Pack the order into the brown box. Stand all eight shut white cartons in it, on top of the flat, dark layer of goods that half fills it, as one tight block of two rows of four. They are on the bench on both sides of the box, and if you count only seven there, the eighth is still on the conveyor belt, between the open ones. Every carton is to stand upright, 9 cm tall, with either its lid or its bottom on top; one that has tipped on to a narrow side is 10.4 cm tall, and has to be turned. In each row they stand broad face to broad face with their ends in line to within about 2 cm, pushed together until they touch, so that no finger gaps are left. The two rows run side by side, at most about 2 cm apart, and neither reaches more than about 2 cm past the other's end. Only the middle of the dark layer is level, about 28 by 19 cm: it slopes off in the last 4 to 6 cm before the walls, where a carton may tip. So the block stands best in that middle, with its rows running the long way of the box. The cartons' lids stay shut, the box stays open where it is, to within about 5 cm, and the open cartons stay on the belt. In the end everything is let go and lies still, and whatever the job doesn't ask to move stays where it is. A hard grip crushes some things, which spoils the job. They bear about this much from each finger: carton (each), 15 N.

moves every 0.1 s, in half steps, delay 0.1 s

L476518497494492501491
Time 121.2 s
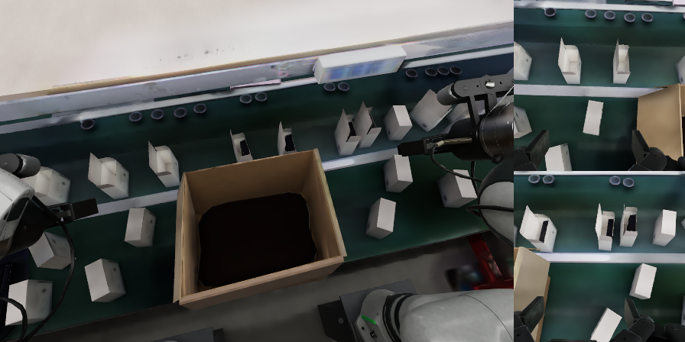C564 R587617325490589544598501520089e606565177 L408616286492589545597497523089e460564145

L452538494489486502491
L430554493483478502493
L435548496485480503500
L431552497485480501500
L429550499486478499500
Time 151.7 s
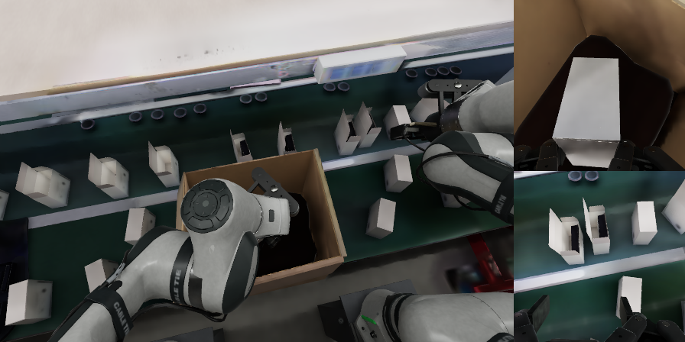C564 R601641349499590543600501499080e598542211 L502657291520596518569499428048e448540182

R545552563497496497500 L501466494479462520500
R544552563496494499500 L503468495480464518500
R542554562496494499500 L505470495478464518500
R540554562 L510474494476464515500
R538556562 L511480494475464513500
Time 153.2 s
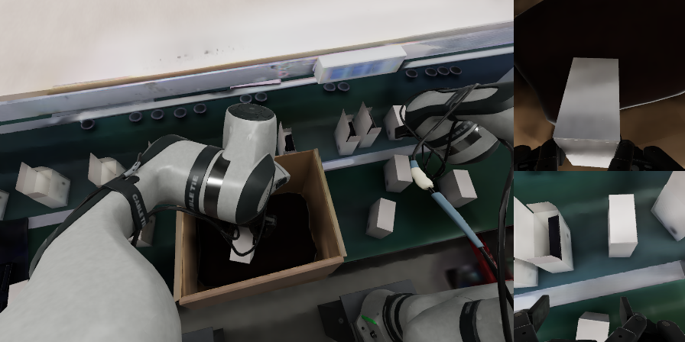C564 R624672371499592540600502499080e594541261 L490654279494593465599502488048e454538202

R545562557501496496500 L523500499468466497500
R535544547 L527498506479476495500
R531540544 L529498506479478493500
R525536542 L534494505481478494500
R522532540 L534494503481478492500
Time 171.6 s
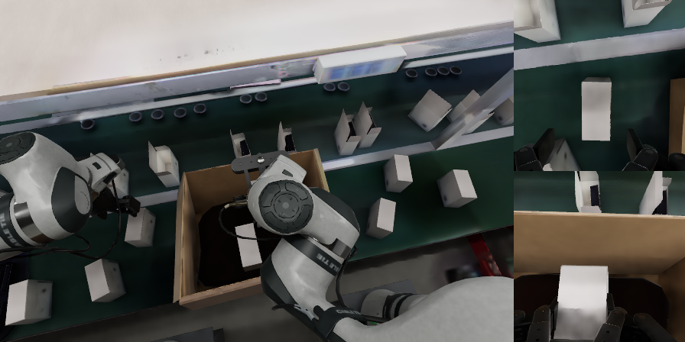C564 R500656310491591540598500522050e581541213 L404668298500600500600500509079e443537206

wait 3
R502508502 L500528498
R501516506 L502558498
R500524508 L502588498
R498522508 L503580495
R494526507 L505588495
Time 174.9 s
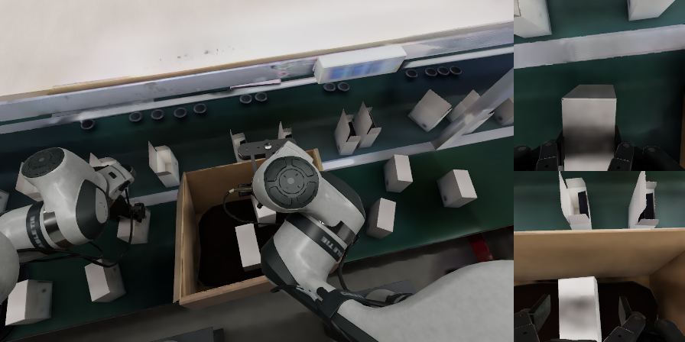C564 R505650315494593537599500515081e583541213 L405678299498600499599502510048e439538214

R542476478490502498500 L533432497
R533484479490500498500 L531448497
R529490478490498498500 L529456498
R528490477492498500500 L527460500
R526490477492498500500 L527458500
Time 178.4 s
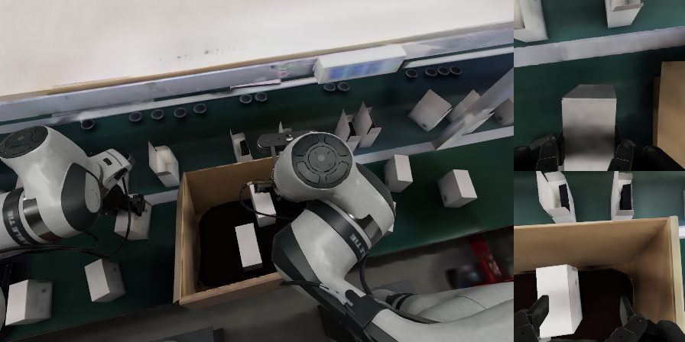C564 R514646312497595531599500512081e590543206 L412665298500600499600500509048e447537202

R569478505490510500500 L538420504
R557480500492506500500 L538426502
R560478497492506500500 L545418502502496502500
R567482492492508498500 L549416499500494502500
R580482491490510498500 L555408500500492502500
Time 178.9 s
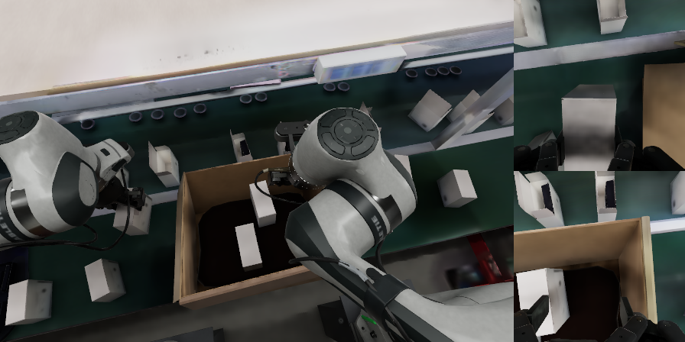C564 R525643315498597525600500506081e592544204 L417654300500600500600499508048e450538195

R563486491494508499500 L545426500500494502500
R567490492494508501500 L547426500500494502500
R574492492492508500500 L551424499498492500500
R584494490490510500500 L560416499498492500500
R568494490494508501500 L547432500498494500500
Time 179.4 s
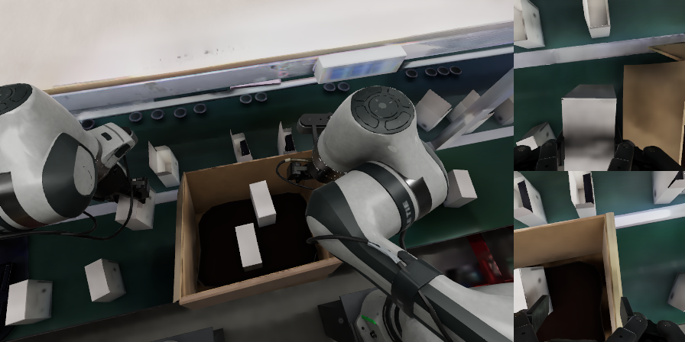C564 R535640315500598520600500500081e594545202 L423642300500600501600500510048e453539189

R568498490494508499500 L553432499500494502500
R572502489494508499500 L559432501498492502500
R584504490492510498500 L569424501498492502500
R570504491494508499500 L555440500498494502500
R574506492494508499500 L563446502500494502500
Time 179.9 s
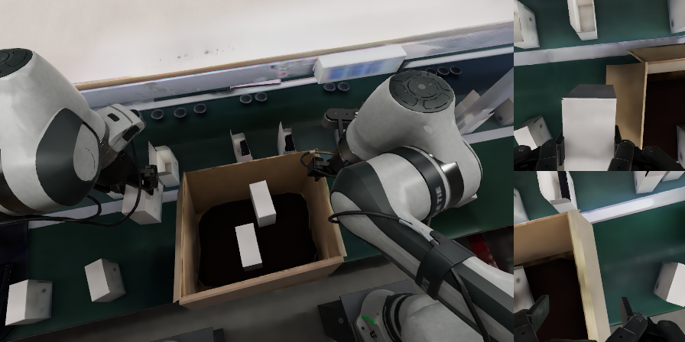C564 R547640315500599514600501494081e595546199 L433630301500600500599500511048e455540185

R578512490492508498500 L573454502498492500500
R588516491490510498500 L587454503498492500500
R592522490490510498500 L597468505498492500500
R592528490490510498500 L601484506498492502500
R591534487490510498500 L603498504498492502500
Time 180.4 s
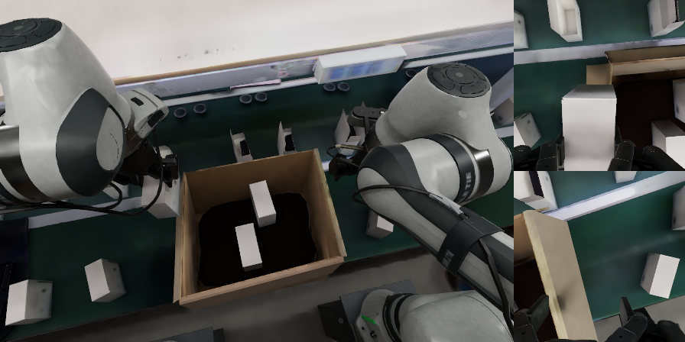C564 R561642315499600506599502486081e594546199 L448624303500600501599500513048e456541184

R566526488493508496500 L575500502498492502500
R564530487493508496500 L571512503498492500500
R564536487491508496500 L574524508498492500500
R574544488488508497500 L585534513498492500500
R559536491490506498500 L568528515500494500500
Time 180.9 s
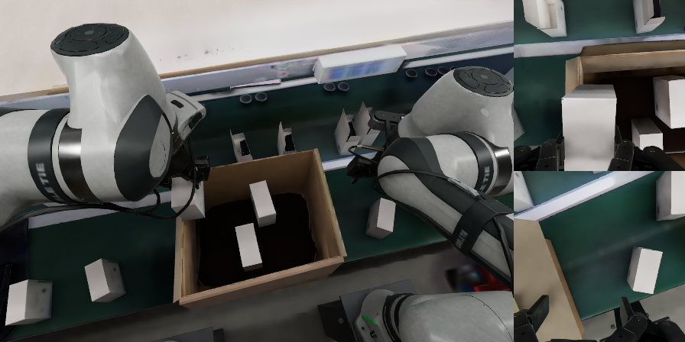C564 R571647314498600502598502480081e593546200 L460626302500600500599500515048e457541184

R559540491490506498500 L568536517502492500500
R561544493490508498500 L568544517502492498500
R569552493490508498500 L576554517502492498500
R556542496494506499500 L561544511502494500500
R556546498494506499500 L557556511502494500500
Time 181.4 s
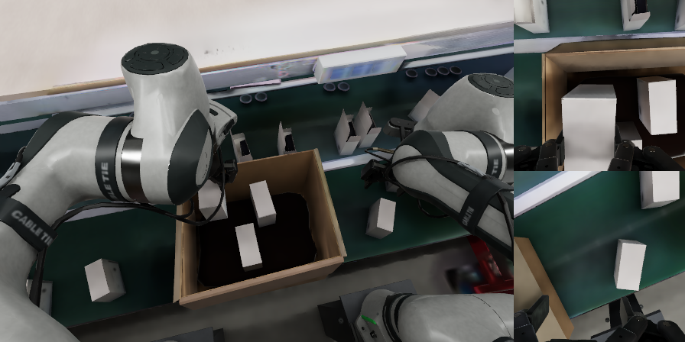C564 R582653313497600494597501474081e592544204 L473633304500600499599500516048e457540188

R558550498494506499500 L553564510502492500500
R562554497494508499500 L554572508502492500500
R551546499494506499500 L544562506502492500500
R547544500 L534558505502494500500
R541540501 L523552505504494501500
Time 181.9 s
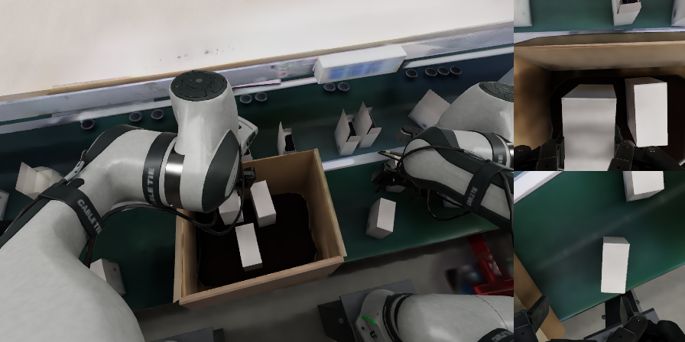C564 R591660312495599489595501469081e591541211 L481644305500600498598500518048e457539194

R536536502498498498500 L517548506504494501500
R533532499 L513544505504494501500
R531528499 L511536505503496503500
R527524500 L509530504503496503500
R524522501 L507526504503496503500
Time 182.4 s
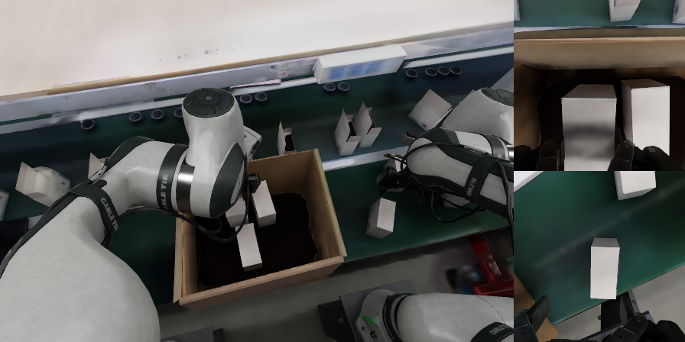C564 R596665311494599486595501468081e592540216 L484652305501600498598499520048e456539199

R522520501 L505524505503496503500
R523522499 L505524505505496505500
R523522499501498496500 L505524505505496505500
R519518498 L503518505505496505500
R515514499 L501512506505498505500
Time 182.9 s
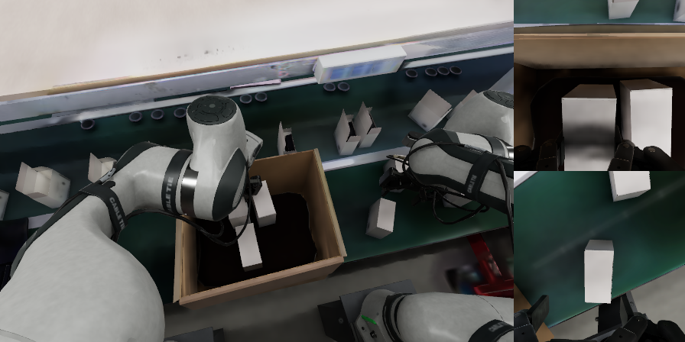C564 R598667312494599486595501468081e592539218 L485656305502600498598498520048e455538201

R510512500 L499508506505498505500
R510508502 L499506506505498505500
R510508502 L499504506505498505500
R508508500 L499504506505498505500
R505506497 L499504504503498505500
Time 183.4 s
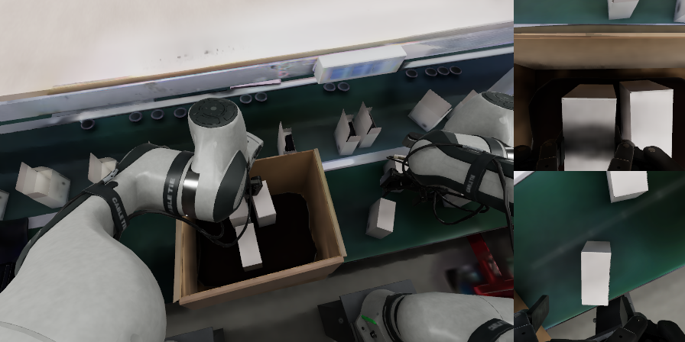C564 R599668312495599486595500469081e592539219 L485656305501600499598499521048e455538202

R503504497
hold
hold
hold
hold
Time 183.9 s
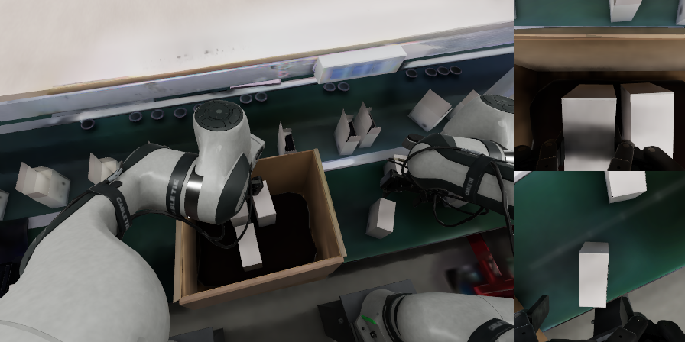C564 R600669311496599486595500469081e592539220 L485657306500600500598500521048e455538202

R497528495 L504508501
R496556489500502500500 L508516502
R496584483500504500500 L510524502
R495572485 L510520502
R493578486 L508522502
R492580488 L507522504
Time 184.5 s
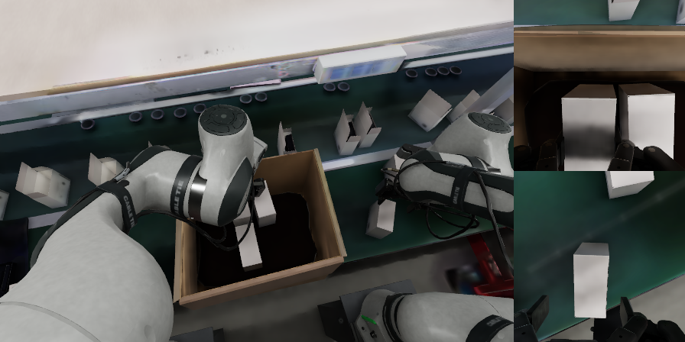C564 R600678309496599488595500469081e592538225 L486660306500600500598500521048e455538204

R492578490 L505522503
R492574490496504501500 L505524503
R489566494497504503500 L503526503
R490550498497504503500 L502524502
R488538499 L502522500
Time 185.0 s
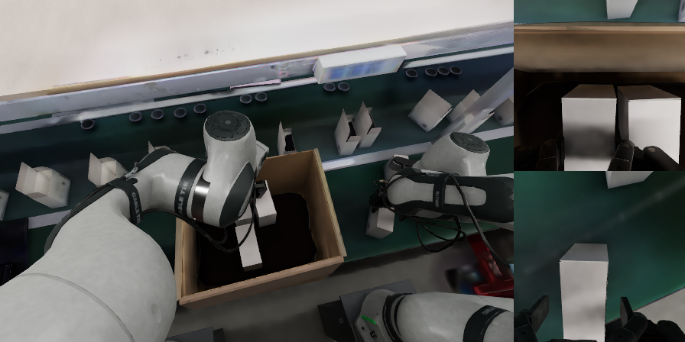C564 R600692307497599488595499468081e593537237 L487664306500600500598500521048e454538208

R487522501497504503469 L500514500500500500507
R487512503499502504469 L500508500500500500507
R487506505499502504472 L498504498500500500505
R487502505500502502482
R487502505500502502492
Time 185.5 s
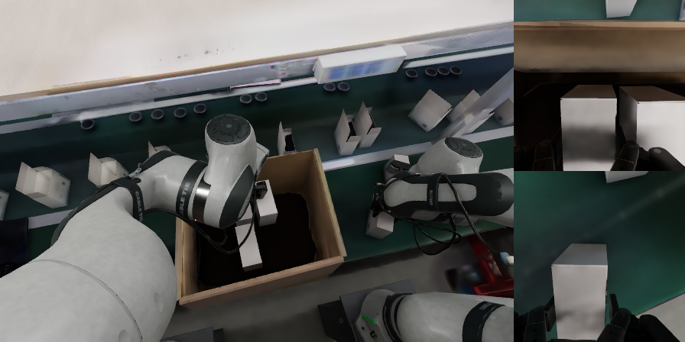C564 R600694306497599487594499467054e594537242 L487666306500600500598500521055e453538210

R489502506
R489502504
R493502505
R497502503
hold
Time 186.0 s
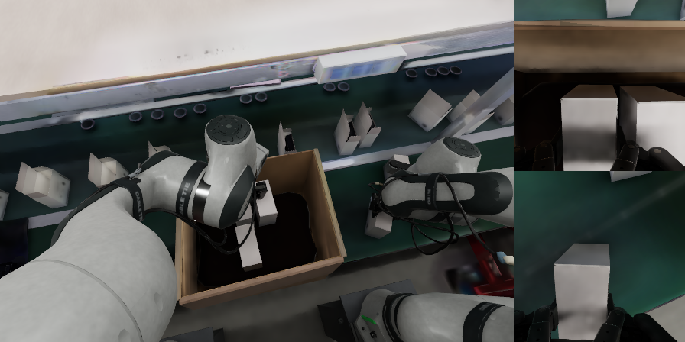C564 R598694307496599487594500467049e594537242 L487666306500600500598500521055e453538210

hold
hold
R503466507 L500466500
R504434511 L500434500
R490390506498492500500 L477402491500500500524
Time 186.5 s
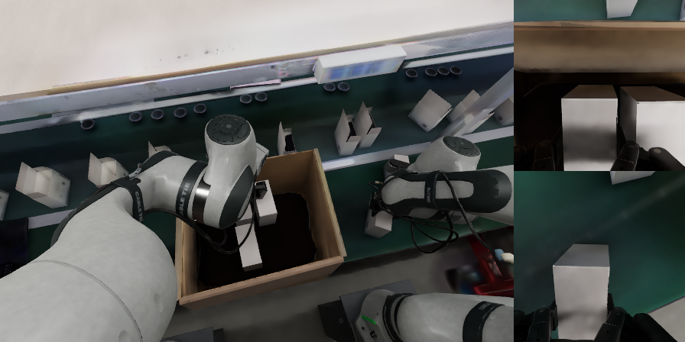C564 R599694308496599487594500466049e594537241 L487665307500600501598500522055e454538208

R480354500500484500500 L458382478498500500524
R474362490500482498500 L449396472498500500521
R476386480502484498500 L456422468497500497512
R481418473501486496500 L468448466
R488442473499488496500 L477468466495502495500
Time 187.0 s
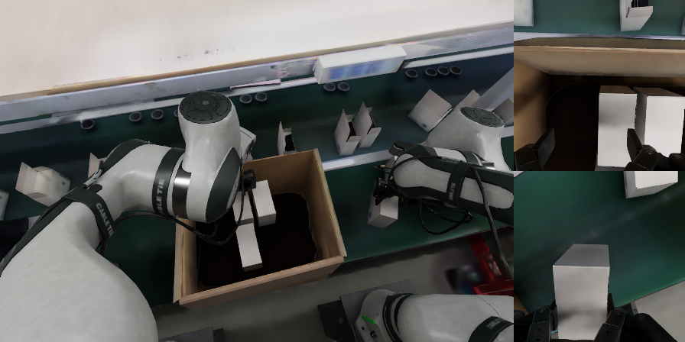C564 R594674311494599487596502472049e593538223 L479650306498600502597502524080e457539196

R493458474497490495500 L483480467495502495500
R497466477497492495500 L488484471495502495500
R498470479497492495500 L492486472495502495500
R500470482497494495500 L494484472495502495500
R500470484497494495500 L494484472495502495500
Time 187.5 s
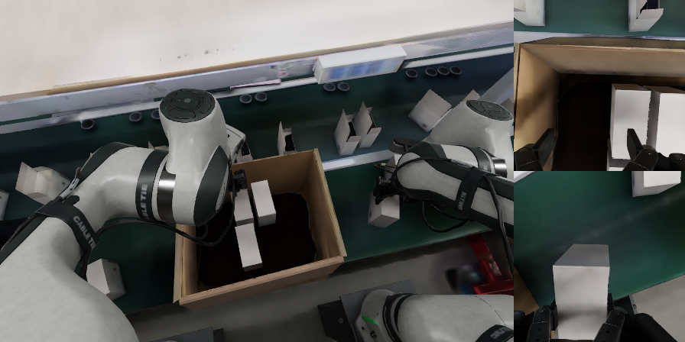C564 R591668309494599488597503476049e593540215 L474648304498600502597502525079e457540192

R500470484497494495500 L493484474495502495500
R501474484497494495500 L497486475495502495500
R503480484497496495500 L503488478495502495500
R506484483497496495500 L507490479495504495500
R506486483497496495500 L509490479495504495500
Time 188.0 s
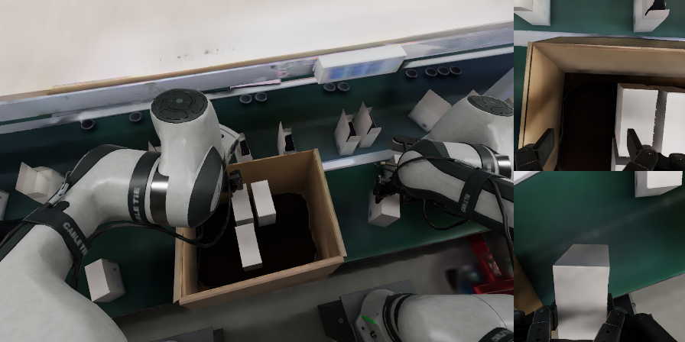C564 R590666309495599488597503478049e594541213 L472647303497600502597502526079e458540190

R506488483497496495500 L509490479495504495500
R507488485497498495500 L509490479495504495500
R509490488 L508492483495502495500
R510492492 L505494489
R511496496 L501498494
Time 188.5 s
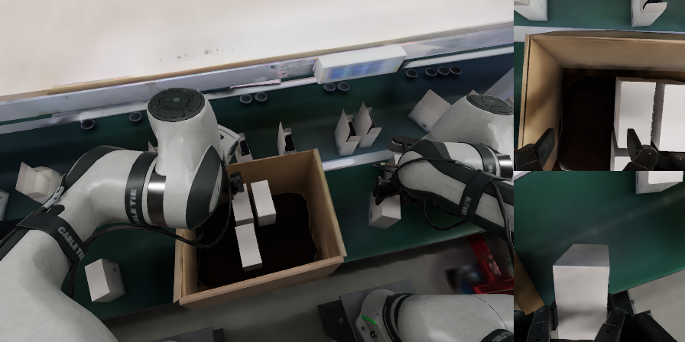C564 R589664307495599486598502479049e593541211 L473646301499600500597501525079e457540188

R511500498
R509502498
R504504499
hold
hold
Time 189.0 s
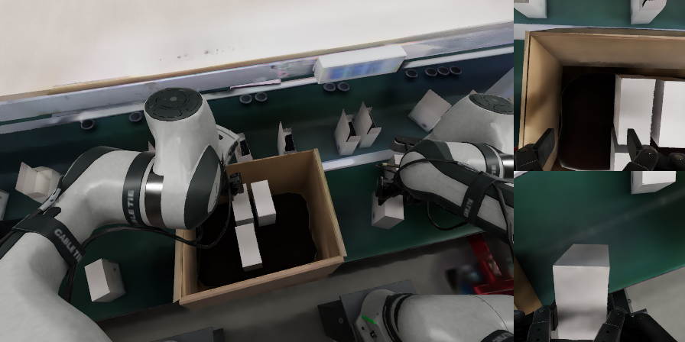C564 R591664307497599486598500479049e593542210 L473645300500600500597500525079e457540188

hold
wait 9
R484474499502494500500 L477492493
R468450495502490500500 L454486484500496500500
R453424492502486500500 L434478475
R455426492502488500500 L440478475
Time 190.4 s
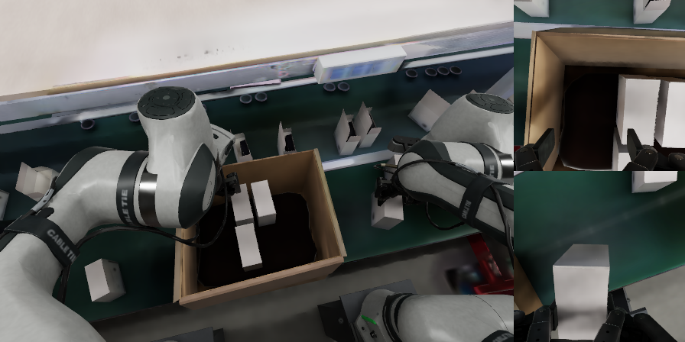C564 R589661306499599486598499482049e593542208 L469645300501600498597499526079e457540187

R447420488502488502500 L435478469503496503500
R442418483501486504500 L432478467503496503500
R432412481499484506500 L422478462503496505500
R442426483499488506500 L434482467503496505500
R438424482499488506500 L430486466503496505500
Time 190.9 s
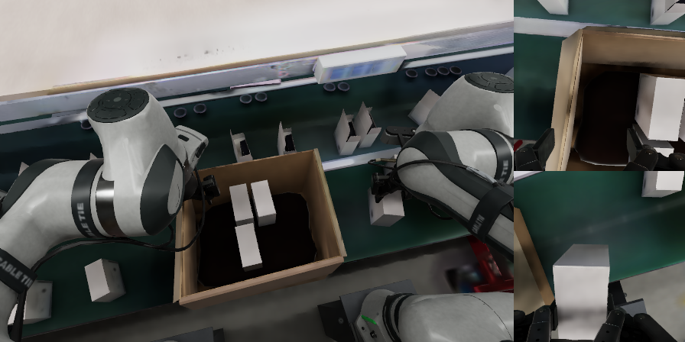C564 R581648305501599486600497491049e595546200 L458642295502600499596498529079e457542181

R435424480499488506500 L424490463503496505500
R427418478499486506500 L414492461503496507500
R437430480499488506500 L428494466501498506500
R433430477499488506500 L426498463500498508500
R430430474498486508500 L422502462500496508500
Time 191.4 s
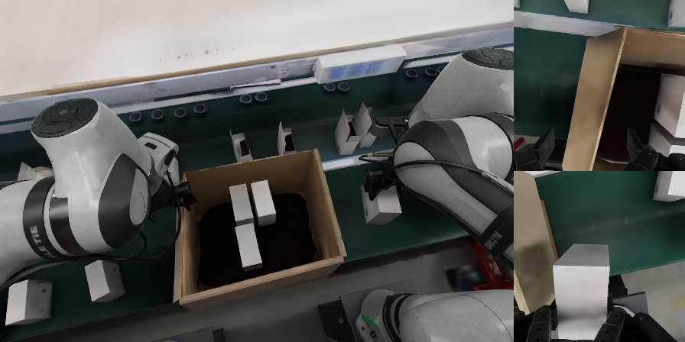C564 R572637302503599487600497499049e597548196 L447641291503600499595497532079e458544175

R422424471496484507500 L413506458500496508500
R434436475497488505500 L426504463501498506500
R426446472497488505500 L426508463501498506500
R417454467497486505500 L425514461502496509500
R404456462497484505500 L417518459502496509500
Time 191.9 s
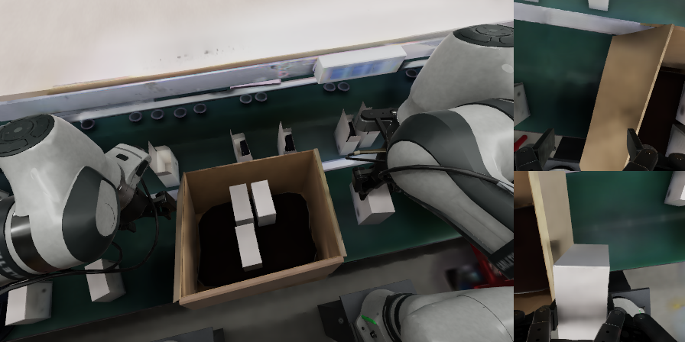C564 R562628299503599488600497506049e598549195 L437643286504600499594497535079e459545173

R421464468497488505500 L430514466502498509500
R419478468495488505500 L429520470504498509500
R416490465494486507500 L426526472504498509500
R404500461493484505500 L419532468504496509500
R417500467495488505500 L432526473504498509500
